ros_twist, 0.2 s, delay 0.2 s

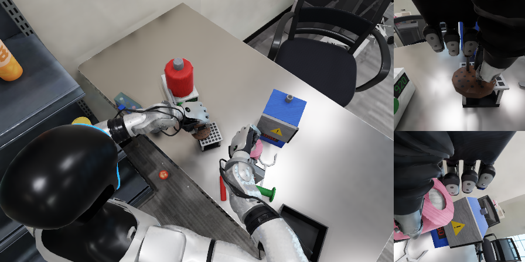R 300 -258 152, 23 -47 -85, -92 -39 -3, 64, tips 4 -64 140, 1 -151 136, 15 -88 86, 26 -92 78, 38 -100 70. L 340 -88 87, -21 -13 -97, 69 -72 -5, 5, tips 9 94 126, 8 114 125, 11 95 81, 26 99 78, 41 102 69. Camera 1 -184 781, 43 13 -89, 28 -96 0

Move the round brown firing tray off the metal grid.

right_twist: {linear: {x: 0.000, y: 0.000, z: 0.000}, angular: {x: 0.00, y: 0.00, z: 0.00}}
right_gripper: {position: 0.044}
right_thumb: {thumb_x: 0.000, thumb_y: 0.000, thumb_z: 0.000}
right_index: {index_x: 0.000, index_y: 0.000, index_z: 0.000}
right_middle: {middle_x: 0.000, middle_y: 0.000, middle_z: 0.000}
right_ring: {ring_x: 0.000, ring_y: 0.000, ring_z: 0.000}
right_little: {little_x: 0.000, little_y: 0.000, little_z: 0.000}
left_twist: {linear: {x: -0.024, y: 0.120, z: -0.038}, angular: {x: -0.03, y: -0.01, z: 0.38}}
left_gripper: {position: 0.000}
left_thumb: {thumb_x: 0.000, thumb_y: 0.000, thumb_z: 0.000}
left_index: {index_x: 0.000, index_y: 0.000, index_z: 0.000}
left_middle: {middle_x: 0.000, middle_y: 0.000, middle_z: 0.000}
left_ring: {ring_x: 0.000, ring_y: 0.000, ring_z: 0.000}
left_little: {little_x: 0.000, little_y: 0.000, little_z: 0.000}
